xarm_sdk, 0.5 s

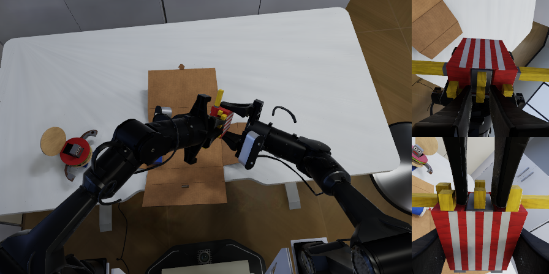R 322 -73 202, 54 83 -13, 64 -31 71, 60. L 288 -59 240, 37 -64 -68, 71 -27 65, 19. Camera 31 -22 854, 36 -2 -93, -7 -100 -1
right.set_servo_cartesian([321.9, -72.8, 201.8, 100.5, -44.0, 139.3])
right.set_gripper_position(510)
left.set_servo_cartesian([288.3, -58.8, 240.3, 136.3, 20.7, 50.3])
left.set_gripper_position(160)

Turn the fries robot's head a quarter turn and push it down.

right.set_servo_cartesian([322.7, -73.5, 201.8, 100.8, -45.6, 138.8])
right.set_gripper_position(170)
left.set_servo_cartesian([293.1, -55.6, 241.4, 135.5, 19.1, 50.1])
left.set_gripper_position(175)
